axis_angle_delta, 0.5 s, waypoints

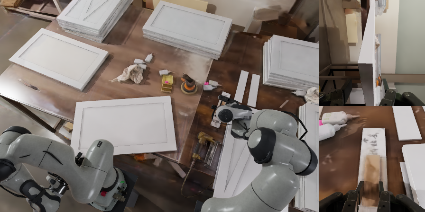R 669 -189 24, 57 -5 -82, -8 -100 1, 29. L 65 535 3, 99 -10 -2, 2 0 100, 56. Camera -43 -15 1203, 44 17 -88, 36 -93 0

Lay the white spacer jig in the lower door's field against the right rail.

right position: -0.2 0.4 5.8; rotation: 0.44 0.74 0.50 0.5; gripper: 0.9
left position: -4.7 0.5 0.4; rotation: -0.12 -0.97 0.22 1.3; gripper: 5.5
